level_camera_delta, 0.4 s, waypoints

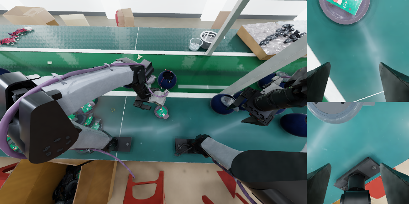R 387 386 104, 14 98 13, 69 0 -73, 76. L -39 473 191, 37 90 -23, -41 -6 -91, 76. Camera 1145, 0 92 39, 100 0 0

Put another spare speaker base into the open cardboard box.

R500500500500500500501 L622517439499554491500
